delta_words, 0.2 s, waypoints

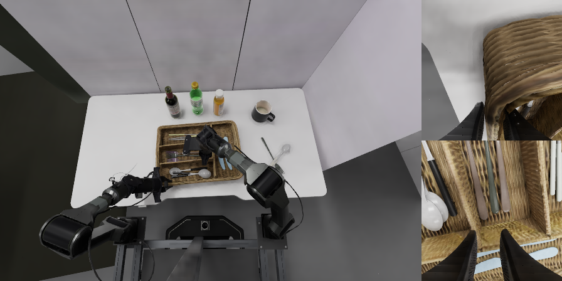R -18 902 277, -4 100 4, 12 -4 99, 20. L -182 944 142, 52 84 16, -9 -13 99, 17. Camera 1012, 1 94 35, 100 -1 0

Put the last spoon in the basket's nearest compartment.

R right 33 up 6 near 6 tipnear 1 cw 13 tipleft 1 open 1 L right 0 tipaway 0 close 9
